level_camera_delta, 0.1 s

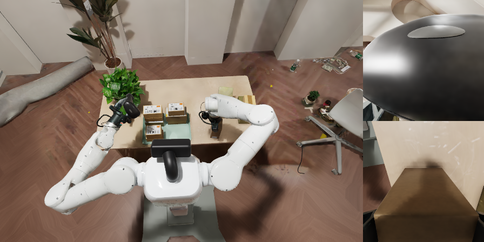R 211 1135 608, 16 99 -2, 11 0 99, 74. L -314 911 640, 46 -7 89, 54 81 -22, 50. Camera 1256, -1 87 49, 100 2 0

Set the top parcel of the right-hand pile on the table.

R500501501500500500508 L500500500500500500454
